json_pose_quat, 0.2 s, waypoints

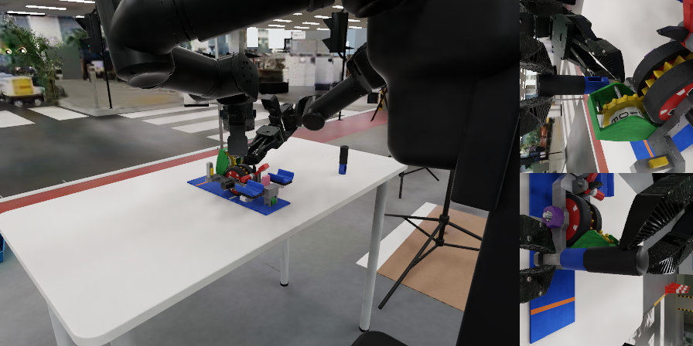R 519 -56 68, -1 90 -44, 100 2 0, 14. L 516 -42 180, 62 -60 -50, 69 72 0, 27. Camera -232 644 403, 65 -68 -34, -72 -70 0
{"right": {"position": [0.519, -0.056, 0.068], "rotation": [0.377, -0.594, -0.605, -0.372], "gripper": 0.014}, "left": {"position": [0.516, -0.042, 0.180], "rotation": [0.465, 0.323, 0.802, -0.190], "gripper": 0.027}}

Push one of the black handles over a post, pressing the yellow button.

{"right": {"position": [0.519, -0.055, 0.068], "rotation": [0.377, -0.594, -0.606, -0.372], "gripper": 0.000}, "left": {"position": [0.516, -0.042, 0.179], "gripper": 0.000}}
